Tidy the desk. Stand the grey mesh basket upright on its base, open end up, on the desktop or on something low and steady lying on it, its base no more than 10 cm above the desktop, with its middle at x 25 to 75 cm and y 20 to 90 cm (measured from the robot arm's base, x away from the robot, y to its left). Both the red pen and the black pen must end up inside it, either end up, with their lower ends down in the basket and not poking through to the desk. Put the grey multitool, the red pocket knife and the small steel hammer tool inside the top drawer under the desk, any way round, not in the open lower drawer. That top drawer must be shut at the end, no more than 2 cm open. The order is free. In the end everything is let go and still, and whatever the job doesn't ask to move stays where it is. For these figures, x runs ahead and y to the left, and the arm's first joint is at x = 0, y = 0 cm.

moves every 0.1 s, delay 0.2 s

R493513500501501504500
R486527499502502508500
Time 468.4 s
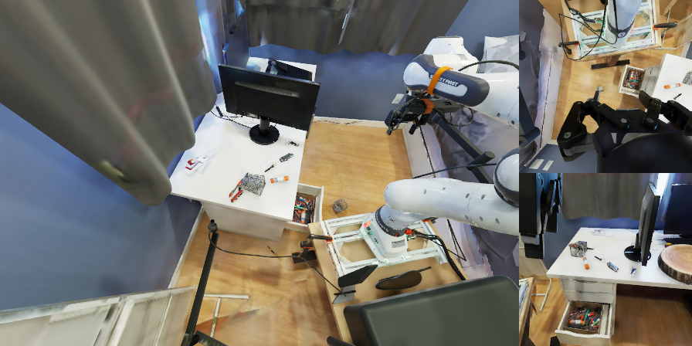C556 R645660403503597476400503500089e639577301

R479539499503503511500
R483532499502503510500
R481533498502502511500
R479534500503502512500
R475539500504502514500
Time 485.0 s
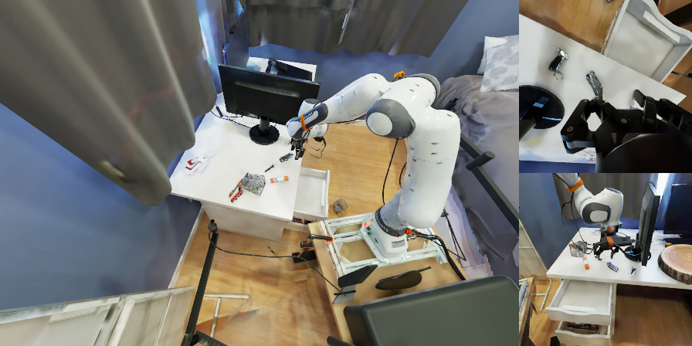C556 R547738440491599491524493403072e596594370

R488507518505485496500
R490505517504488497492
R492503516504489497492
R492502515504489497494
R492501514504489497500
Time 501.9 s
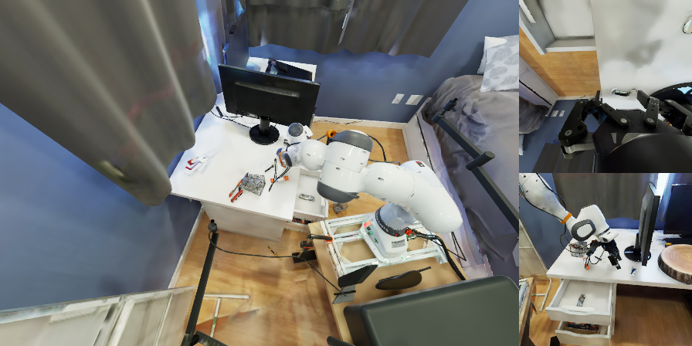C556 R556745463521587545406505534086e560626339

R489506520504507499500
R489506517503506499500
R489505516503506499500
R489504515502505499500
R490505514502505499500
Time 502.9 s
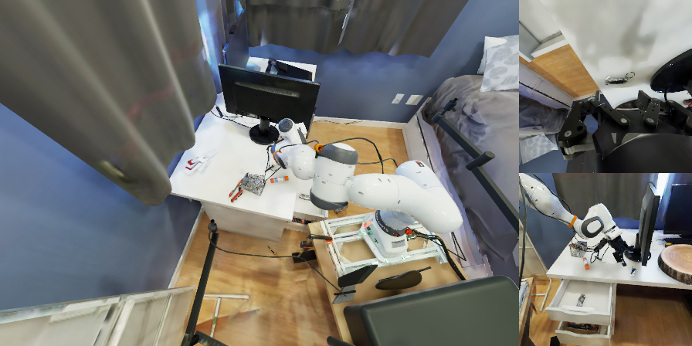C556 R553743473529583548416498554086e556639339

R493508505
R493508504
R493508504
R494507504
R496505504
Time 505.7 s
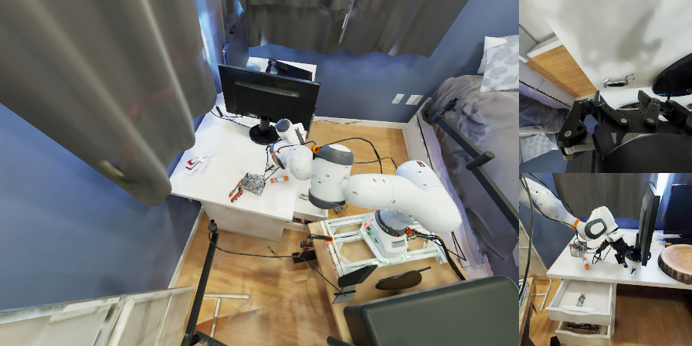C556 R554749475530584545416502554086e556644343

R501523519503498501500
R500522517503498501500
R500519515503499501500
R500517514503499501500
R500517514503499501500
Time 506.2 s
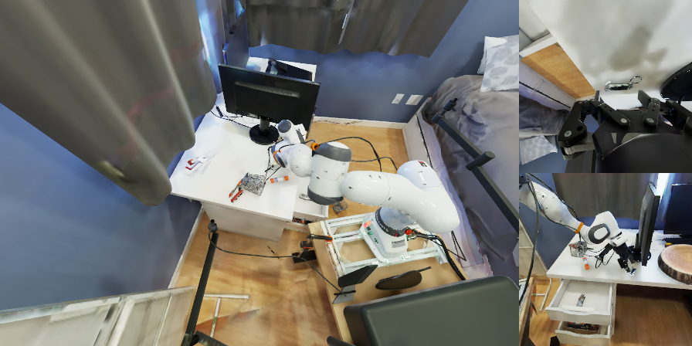C556 R557754478531584545416502553086e557646348

R500518514503499501500
R501519514503499501500
R501519514503499501500
R500516513503499502500e502513512
R499514512503499502500e502511511
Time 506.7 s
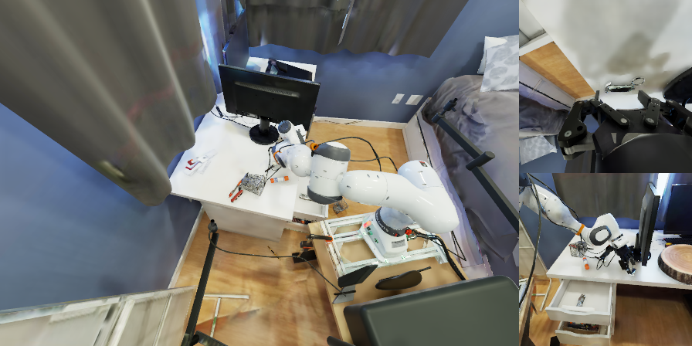C556 R557756479531584545415503553086e557648349

R498512511503499502500
R498511510503499501500
R498510509503499501460
R498510508503499501460
R500509508502500501460
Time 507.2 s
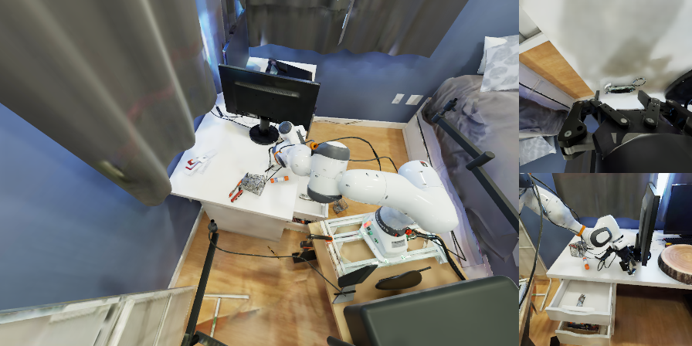C556 R557758481530584546415501553079e557649351

R501507506502500500460
R500505504501501500461
R500505501501501500461
R500505499500501500461
R500505498
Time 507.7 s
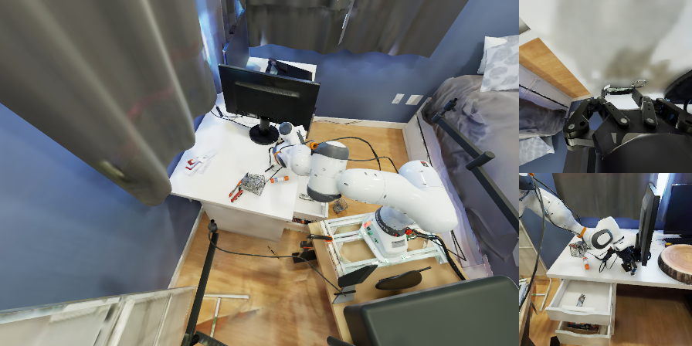C556 R557759483529583548414500552065e557650351

R500505498
R500505498
R500505498
R500505498
R500505498
R500505498
R500505498
R500505498
R500505498
R500505498
R500505498
R496492492
R492480485
R491474477499498500490
R491469469498494500490
R497472460495488499490
R503477455493482498490
R507484451491478499490
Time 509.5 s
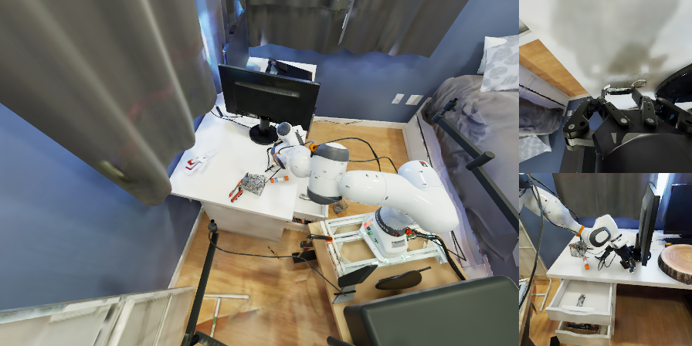C556 R552754479526582551410501544065e557645348

R508488448490476499490
R508489447489475499490
R507489447488475499490
R507488448488475500490
R507487449488474500490e539423529
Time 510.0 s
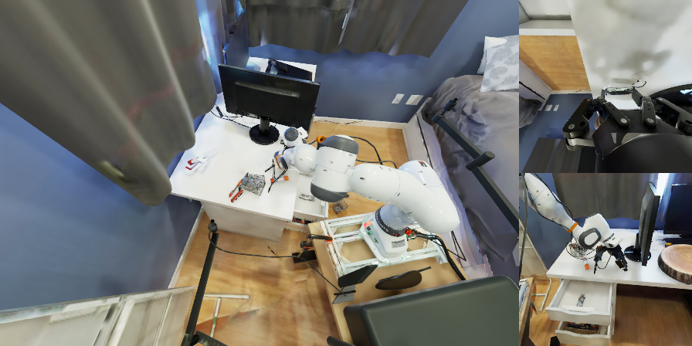C556 R553753468516584551402508518065e560632348

R509487449489474500490
R510486448489473499490
R513486448489472498490
R516487447489471498490
R521489447490471498490
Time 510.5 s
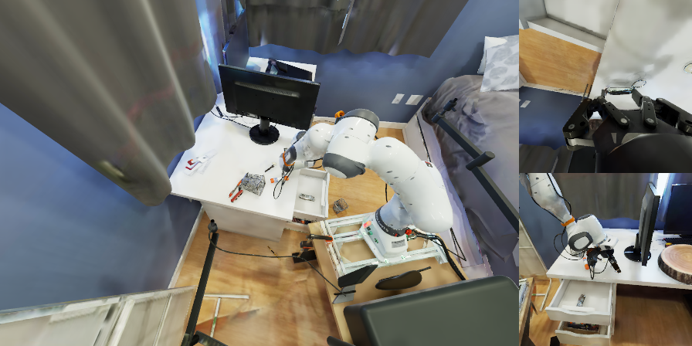C556 R554754455502589545401509486065e571615360

R525491447490471497490
R530493447491471497490
R533495446491470496490
R535498444492470496490
R537499444492470496490
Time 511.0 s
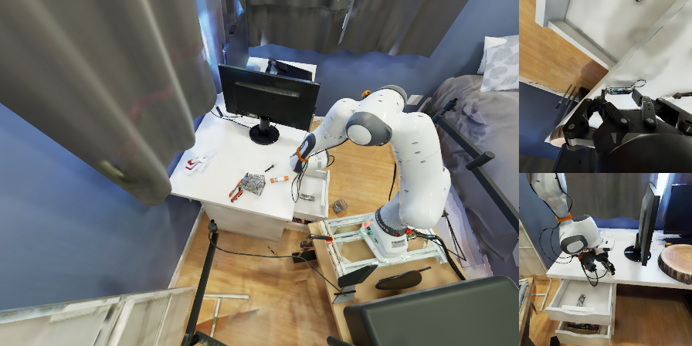C556 R560754442488594533413507450065e592603376

R538500443492471496490
R538501443492471496490
R534507446492472496490
R530513449493473496490
R521526458494478496490
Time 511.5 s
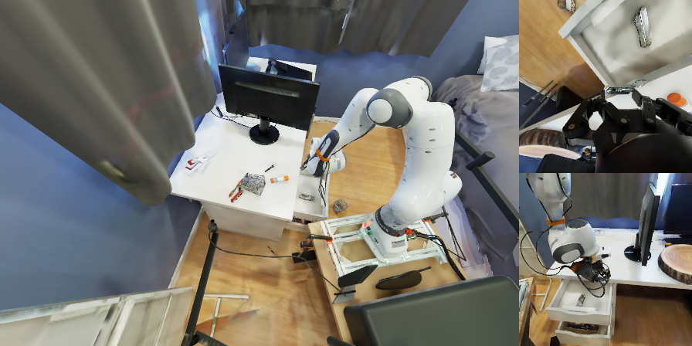C556 R570757430482596522432504427065e606600384

R513537466495483497490
R506542472495487497490
R501550478496489498490
R499554484496490498490
R500557488497490498490
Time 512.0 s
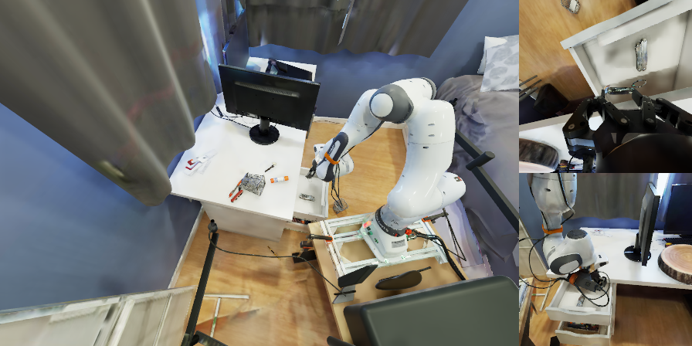C556 R574766423481597514447502415065e611605391

R502545489498492498490
R502542490498493498490
R502537489498493498490
R502534489498493498490
R503531489498493498490
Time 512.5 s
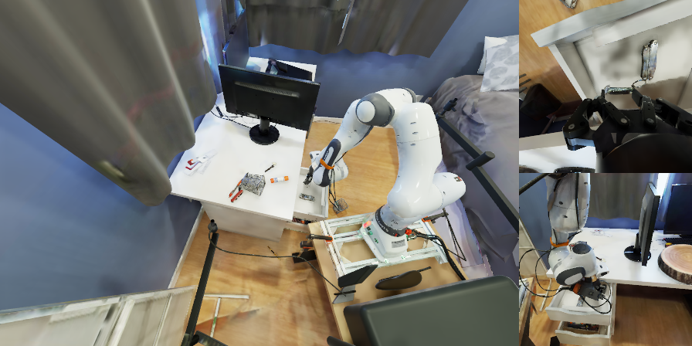C556 R572782423480597511451500413065e608620399

R504525488499494498490
R504522487499495498490
R504519487499495497490
R504517486499495497490
R504516486499495497490
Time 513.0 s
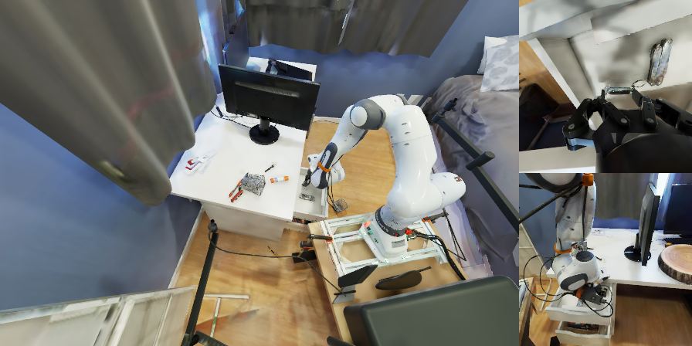C556 R572788424479597511453500412065e608626402

R504516486499495497490
R505516486499495497490
R505515485499495497490
R505512485499495497490
R505509485499495497490
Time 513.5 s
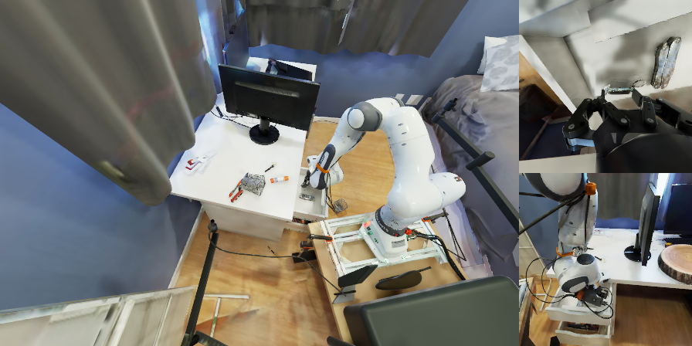C556 R572792424479597511452500412065e607630403

R505507485499495497490
R505505485499495497490
R505505484499495497490
R505504485499496497490
R504502488499497498490
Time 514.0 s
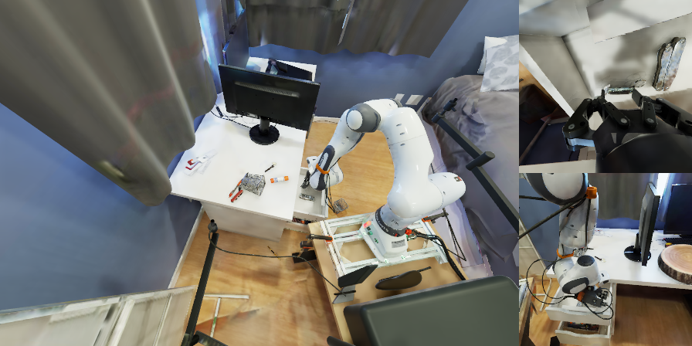C556 R572794423480597510454500411065e606631403

R504500491
R505501491
R505501491
R505501491
R505501492498501499519
